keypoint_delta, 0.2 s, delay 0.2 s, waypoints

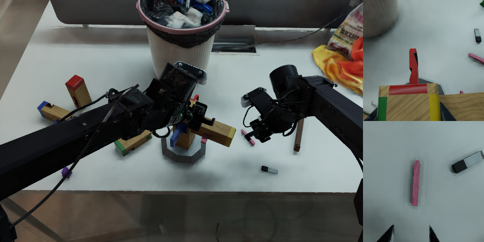R 232 640 420, -13 97 22, 87 1 49, 29. L 19 530 420, 30 71 64, 91 0 -42, 48. Camera 716, 2 81 58, 100 -2 0

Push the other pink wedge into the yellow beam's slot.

R500500499504501504496500500 L495502505499500494529500491
